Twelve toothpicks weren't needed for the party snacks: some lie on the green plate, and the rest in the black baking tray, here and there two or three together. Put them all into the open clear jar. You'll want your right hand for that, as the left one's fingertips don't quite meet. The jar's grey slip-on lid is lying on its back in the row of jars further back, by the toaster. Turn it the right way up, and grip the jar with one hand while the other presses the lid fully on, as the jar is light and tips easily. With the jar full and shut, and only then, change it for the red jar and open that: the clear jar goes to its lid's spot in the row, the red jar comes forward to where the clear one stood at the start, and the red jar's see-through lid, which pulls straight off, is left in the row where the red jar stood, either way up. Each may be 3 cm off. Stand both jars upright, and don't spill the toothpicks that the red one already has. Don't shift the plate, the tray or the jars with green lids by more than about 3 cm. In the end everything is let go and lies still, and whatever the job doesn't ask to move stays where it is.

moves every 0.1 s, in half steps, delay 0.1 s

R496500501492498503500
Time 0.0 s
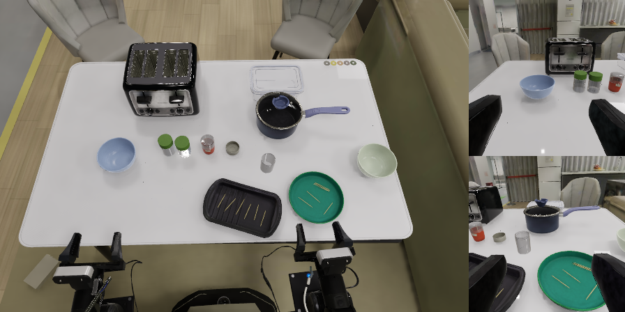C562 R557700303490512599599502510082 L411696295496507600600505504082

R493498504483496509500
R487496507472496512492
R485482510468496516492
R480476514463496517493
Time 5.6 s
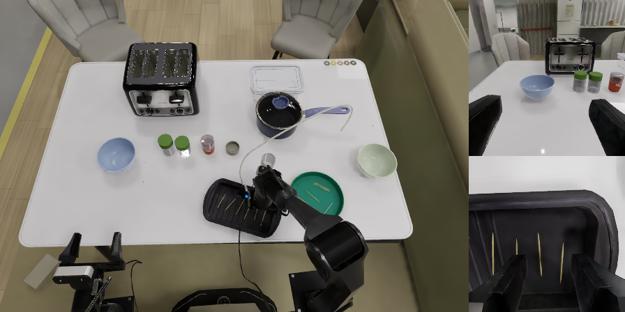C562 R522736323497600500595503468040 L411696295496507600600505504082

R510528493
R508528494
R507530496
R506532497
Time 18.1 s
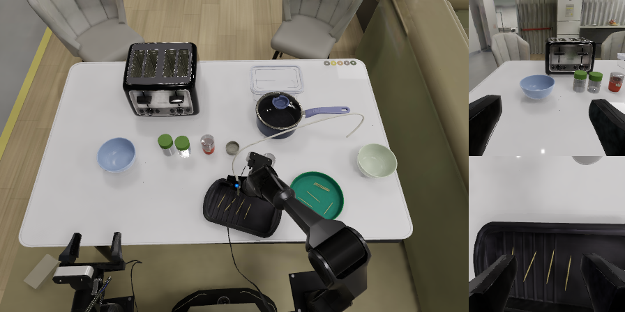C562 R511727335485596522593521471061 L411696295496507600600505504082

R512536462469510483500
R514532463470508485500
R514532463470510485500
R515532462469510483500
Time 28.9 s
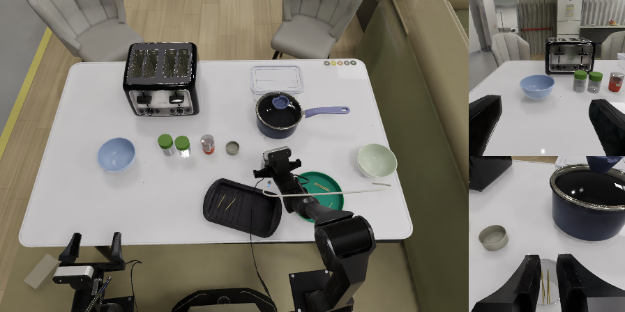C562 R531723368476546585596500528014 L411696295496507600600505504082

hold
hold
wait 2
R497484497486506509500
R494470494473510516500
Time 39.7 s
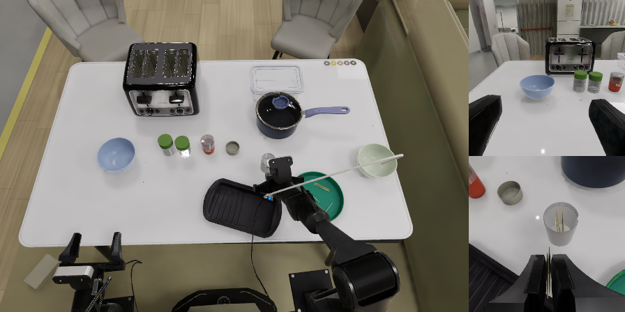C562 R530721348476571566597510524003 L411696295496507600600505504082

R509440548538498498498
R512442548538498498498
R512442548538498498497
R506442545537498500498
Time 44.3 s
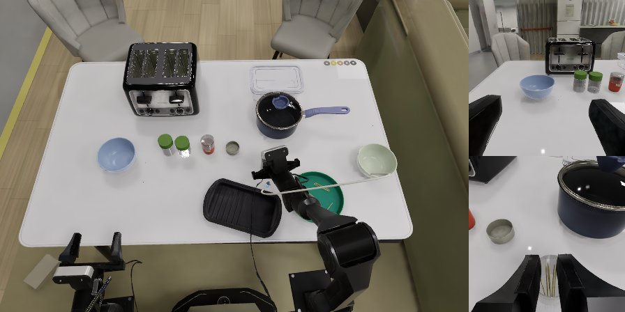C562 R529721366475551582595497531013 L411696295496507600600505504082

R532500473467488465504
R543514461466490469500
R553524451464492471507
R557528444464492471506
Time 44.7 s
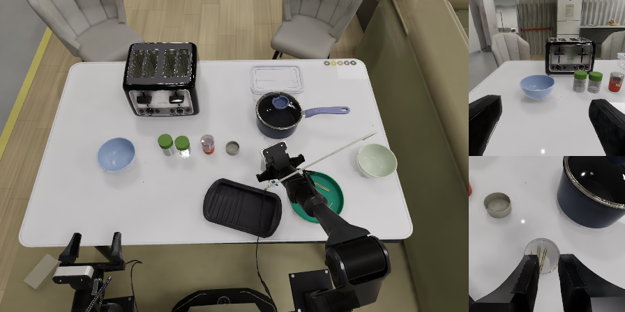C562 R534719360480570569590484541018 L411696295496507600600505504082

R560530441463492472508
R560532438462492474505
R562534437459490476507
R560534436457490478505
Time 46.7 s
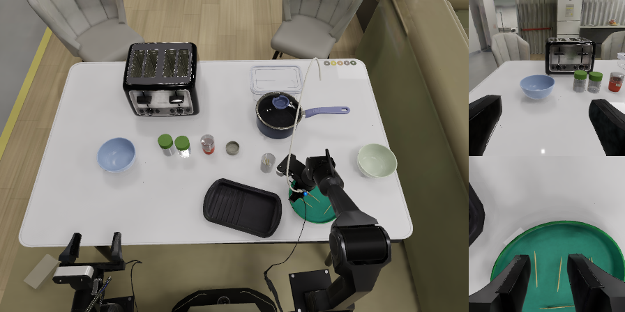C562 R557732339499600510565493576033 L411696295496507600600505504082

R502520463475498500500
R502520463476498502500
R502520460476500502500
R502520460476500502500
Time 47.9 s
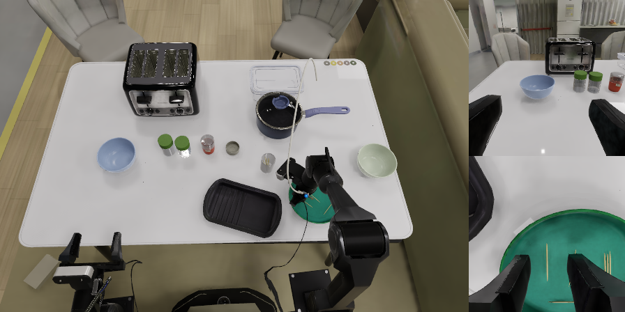C562 R558734335499600499564502577033 L411696295496507600600505504082

R506502497500500500480
R510504493500500500480
R507512493500500500490
R504520493
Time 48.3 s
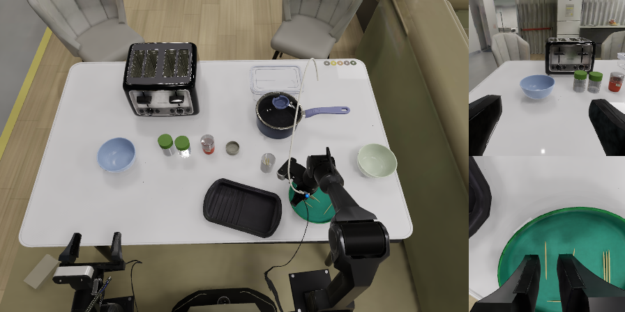C562 R559734335499600499564502577015 L411696295496507600600505504082

R501528496
R500532497
R500528497
R500524497
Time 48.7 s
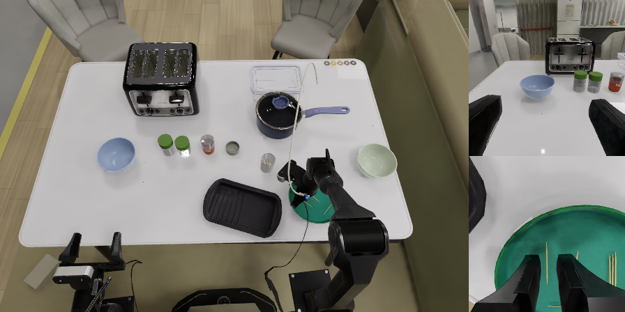C562 R559738334499600498564502577014 L411696295496507600600505504082

R500520497
R500520497
R500520494
R500520494
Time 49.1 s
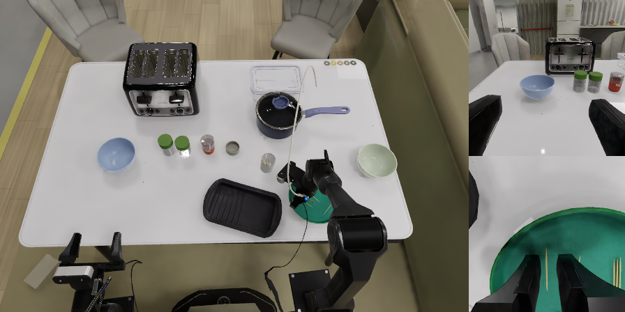C562 R559740334499600498564502577014 L411696295496507600600505504082

R499518496
R500516497
R500512497
R500508494
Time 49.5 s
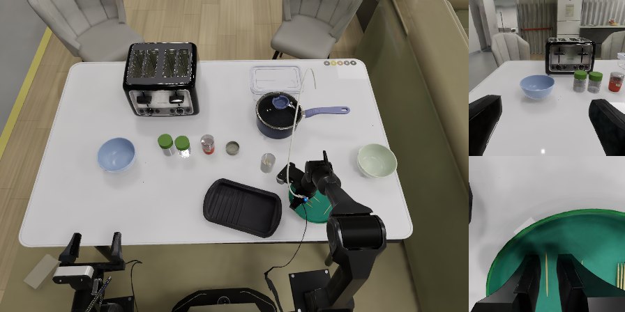C562 R559742334499600498564502576014 L411696295496507600600505504082

R500506494
R500506494
R500504497501498499486
R500504497501498499486
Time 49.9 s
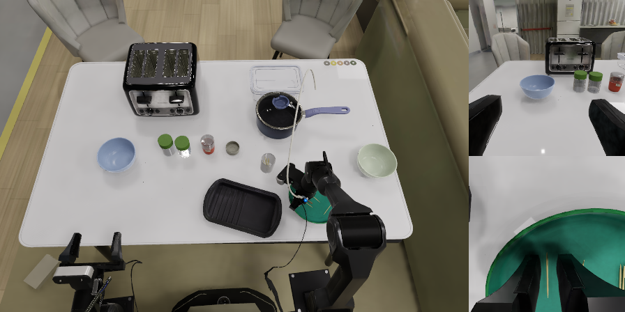C562 R559742334499600498564502576014 L411696295496507600600505504082

R499504496
R500502494
R500502494
R500502494
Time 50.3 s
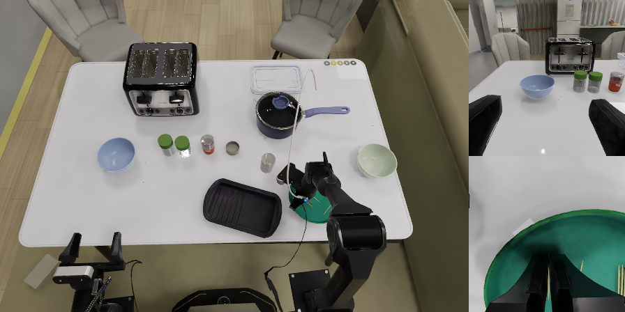C562 R559742334499600500564501576001 L411696295496507600600505504082

R501502496
R500502497
R500498500
R500492500
R500482500
R500472500
R497456503511510503499
R495438514528520503499
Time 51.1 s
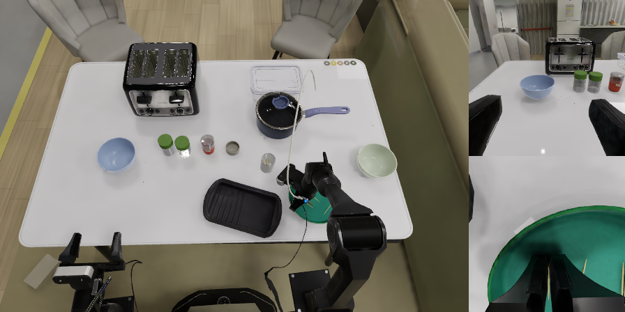C562 R559742333499600498564502576001 L411696295496507600600505504082

R489428523540526505499
R485428530544530507499
R479432538545528511499
R475434543547526512499
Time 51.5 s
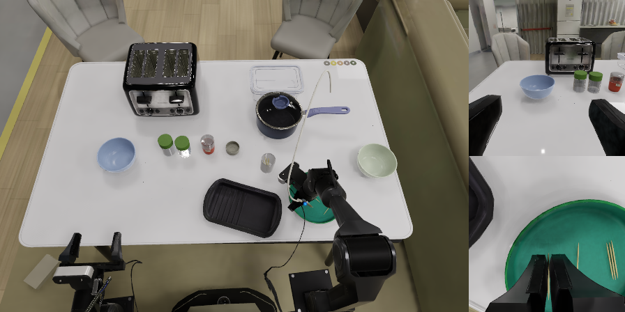C562 R557733333498599514573492568001 L411696295496507600600505504082

R471436547547524515499
R467436551547524518499
R462438556548522519500
R458438560548522522499
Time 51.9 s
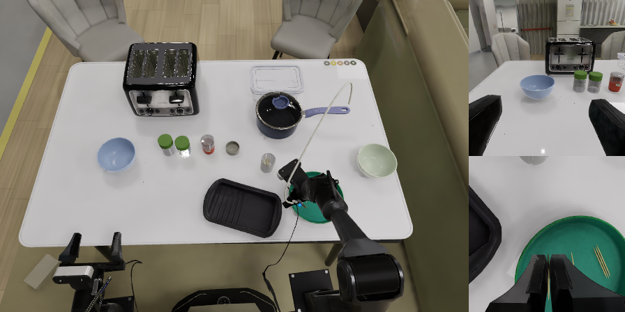C562 R554728336495595531580485557001 L411696295496507600600505504082

R455438563550520526499
R455438566551518528499
R454438567553518529499
R453438568551518533499
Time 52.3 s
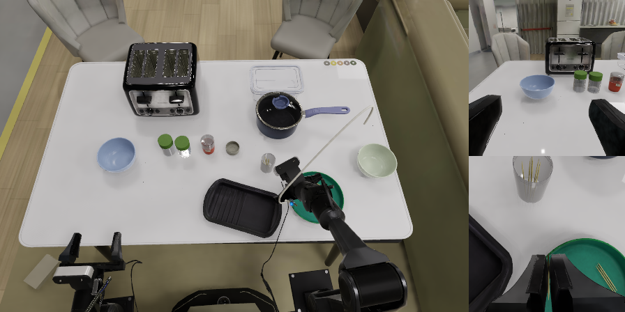C562 R546724341490586550588485545001 L411696295496507600600505504082

R464442560541512526499
R468442558540508522499
R468444556538510524499
R468446556537510525499
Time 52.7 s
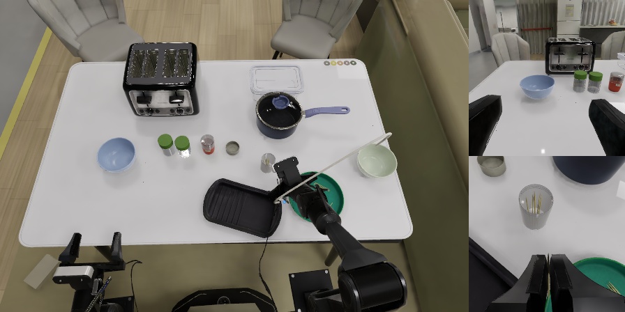C562 R541721346484576563592489537001 L411696295496507600600505504082

R472450551533510521499
R478452548530508521499
R479454547530508521499
R479452547531508519499
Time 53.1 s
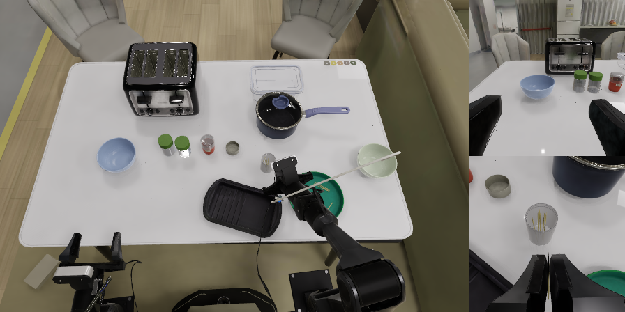C562 R538720348481570569594494532001 L411696295496507600600505504082

R478452546531506519499
R478448546533504518499
R482450544530506518499
R485450541526504514499
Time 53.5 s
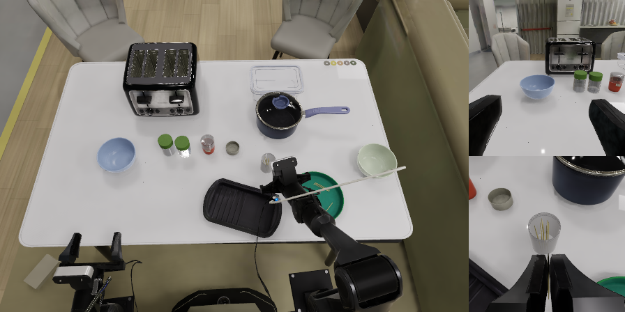C562 R536719350479565573596498530001 L411696295496507600600505504082

R489452537524502510499
R491452535523502508499
R491452535523502508499
R491452535521502507499
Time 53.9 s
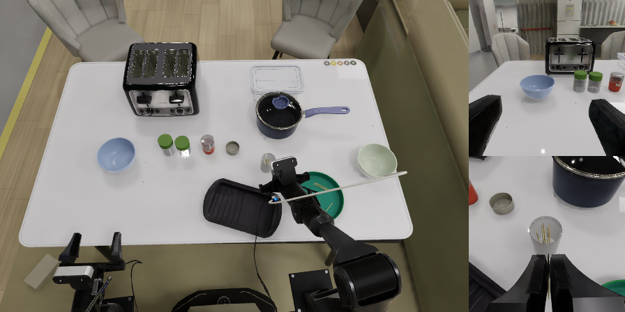C562 R535719351478562575596499529001 L411696295496507600600505504082

R492456531518502507499
R493462524514500505500
R496474516510500504499
R499486507506500503499
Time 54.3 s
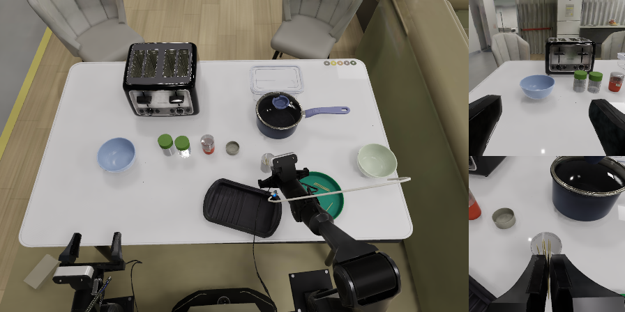C562 R534715354477557579596500528001 L411696295496507600600505504082

R499494504
hold
hold
hold
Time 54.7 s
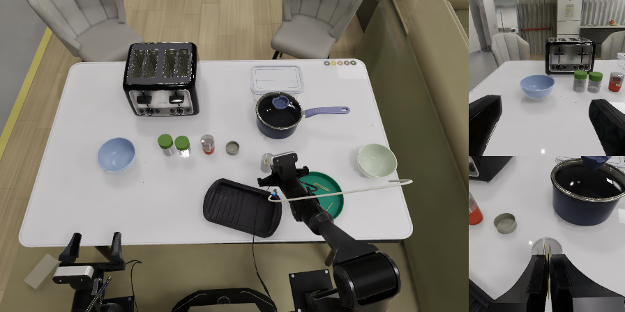C562 R533714355476555580596500528001 L411696295496507600600505504082

hold
R496492518504500501499
R491486535507500501499
R486482554511500503499
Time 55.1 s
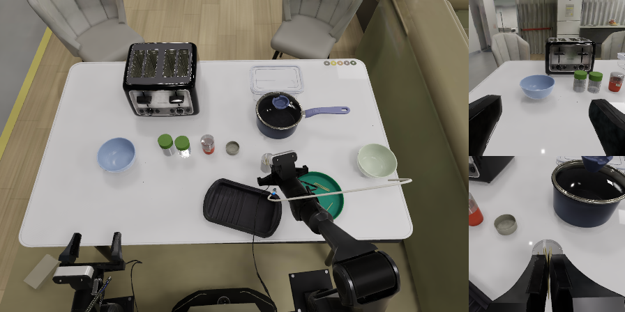C562 R533713357476554581596500528001 L411696295496507600600505504082

R484484562511500503499
R486492554513500504499
R491500541511500503499
R495514523510500501499
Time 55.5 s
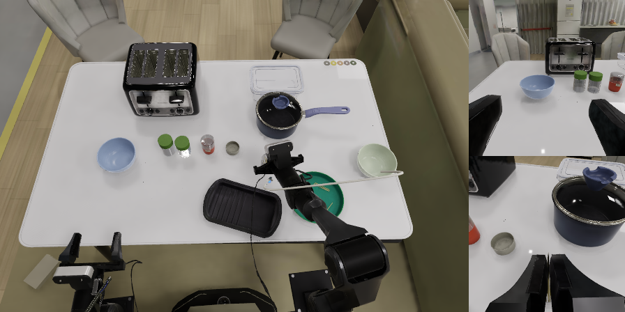C562 R530713366475549583596500529001 L411696295496507600600505504082

R499524510507500501499
R503530500
R504536490
R505538486
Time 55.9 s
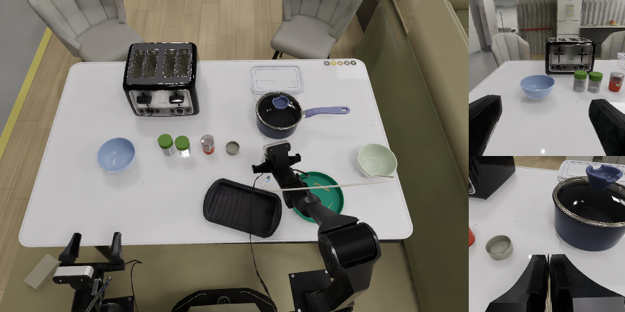C562 R530717369475546585596500529001 L411696295496507600600505504082

R505534486
R504520490
R503508491
R504500493
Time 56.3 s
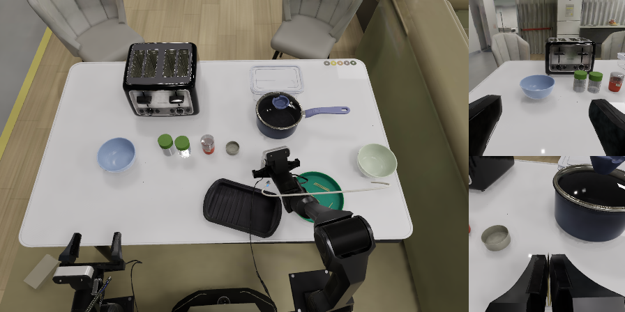C562 R530722368475546585596499529001 L411696295496507600600505504082

R504498493
R504498493500502500514
R504498493500502500512
R503498494500502500508
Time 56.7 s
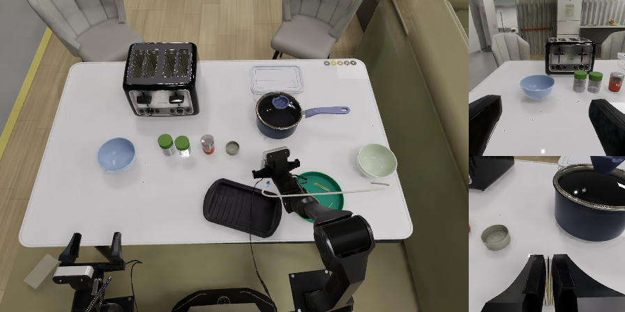C562 R530723368475546585596499529008 L411696295496507600600505504082

R503494497
R501492499
R500492500
R500494500
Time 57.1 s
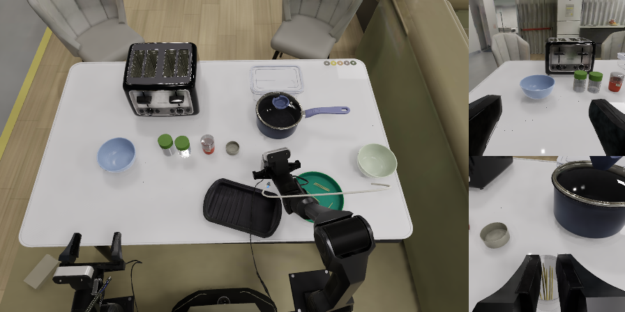C562 R531723367475547585596500528013 L411696295496507600600505504082

hold
R503484497490496487500
R506470494480492478500
R514474489470488471500
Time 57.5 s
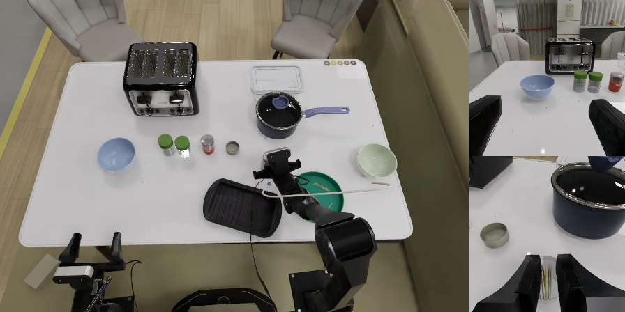C562 R531722367476549584596497529013 L411696295496507600600505504082

R520482486467488468500
R538502476464490468505
R551516465464490465505
R565524457464496471507
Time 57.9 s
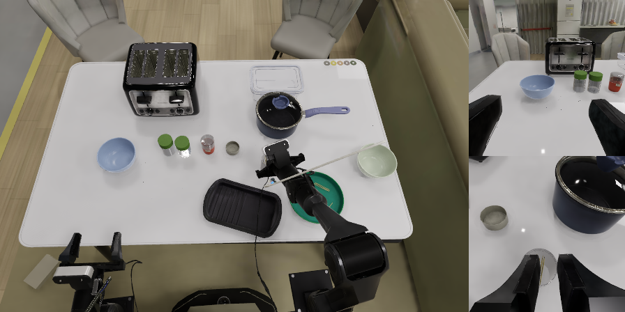C562 R534718363480565573592488536016 L411696295496507600600505504082

R573526451467498474505
R565524457471498478500
R565526454471500481506
R569534447467500482506
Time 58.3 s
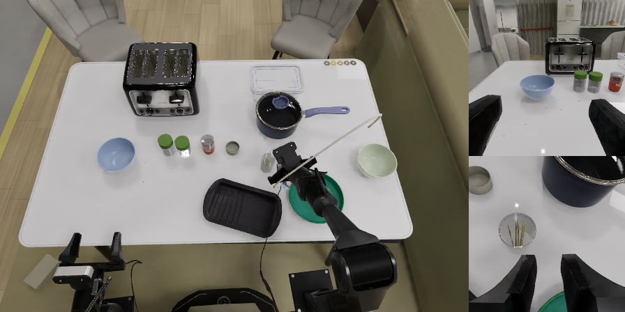C562 R544719357488577563590482540023 L411696295496507600600505504082

R567536445467502485500
R569540438460500483505
R567542434455498484505
R560544438450494485500
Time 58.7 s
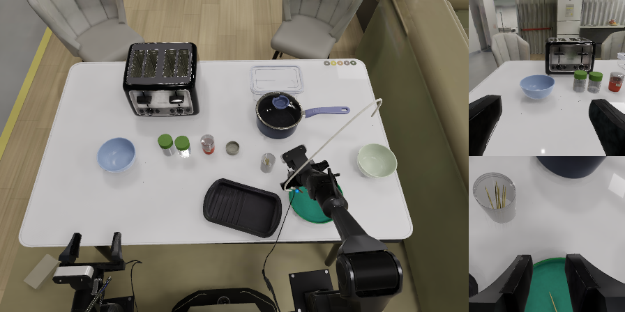C562 R555722350495585552588479543030 L411696295496507600600505504082

R550538449452490486500
R541540456450486488500
R536550454448486491500
R525546460455490495500
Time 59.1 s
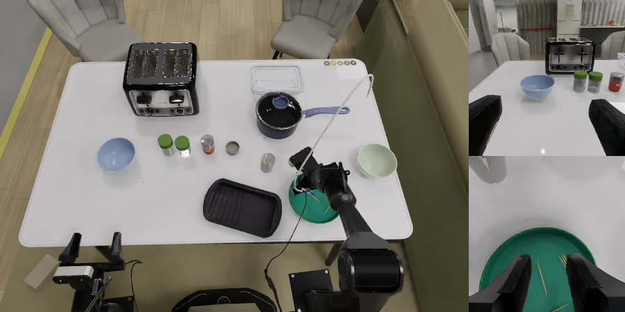C562 R562723345499592539584480551032 L411696295496507600600505504082

R519546460458490498500
R517546460458490498500
R517546460458490498500
R514540460463494500500
